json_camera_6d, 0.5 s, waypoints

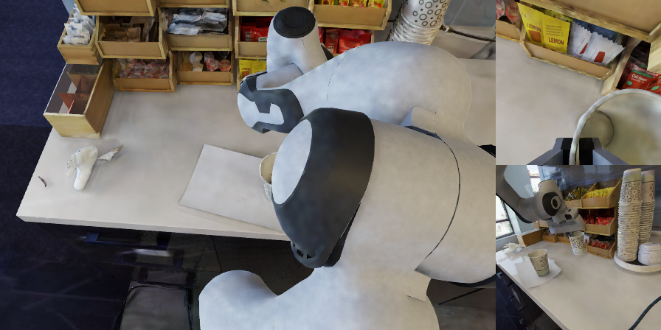R 88 -172 874, 4 22 97, 96 -27 2, 2. Camera 804, 0 -49 -87
{"arm": {"position": [0.088, -0.172, 0.874], "rotation": [-0.265, -0.938, 0.226, 0.963, -0.268, 0.017], "gripper": 0.002}}

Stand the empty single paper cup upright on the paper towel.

{"arm": {"position": [-0.057, -0.065, 0.800], "rotation": [-0.023, -0.967, 0.255, 0.992, -0.054, -0.113], "gripper": 0.004}}
